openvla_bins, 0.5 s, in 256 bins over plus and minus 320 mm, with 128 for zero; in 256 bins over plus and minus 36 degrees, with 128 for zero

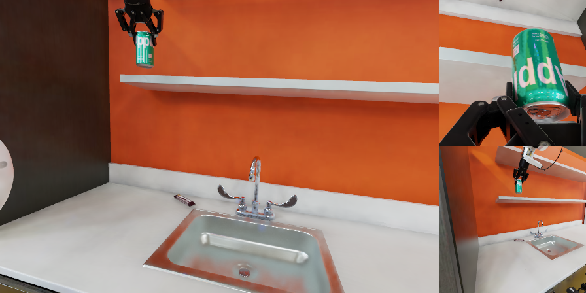R -243 -339 741, -2 75 67, -100 -6 4, 58. Camera 401, 6 -99 -16

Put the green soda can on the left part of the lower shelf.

130 116 151 128 129 128 52
